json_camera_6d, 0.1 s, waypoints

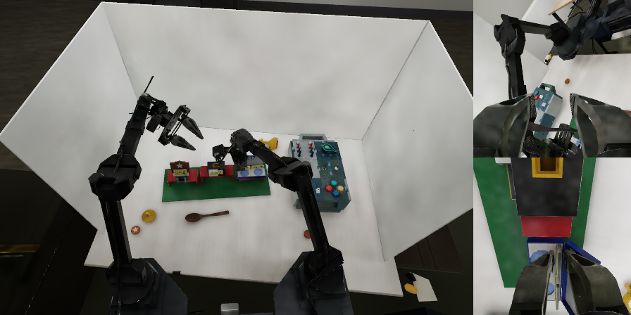R 12 39 1180, -1 56 83, -7 -82 56, 13. L -133 -50 868, 79 62 -1, -58 74 33, 42. Camera 1059, 1 -57 -82
{"right": {"position": [0.012, 0.039, 1.180], "rotation": [-0.997, 0.055, -0.048, -0.072, -0.825, 0.561], "gripper": 0.013}, "left": {"position": [-0.133, -0.050, 0.868], "rotation": [-0.213, 0.253, -0.944, -0.580, 0.745, 0.331], "gripper": 0.042}}

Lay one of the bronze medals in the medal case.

{"right": {"position": [0.012, 0.038, 1.178], "rotation": [-0.997, 0.060, -0.058, -0.082, -0.828, 0.555], "gripper": 0.012}, "left": {"position": [-0.133, -0.050, 0.868], "rotation": [-0.212, 0.249, -0.945, -0.581, 0.746, 0.327], "gripper": 0.042}}
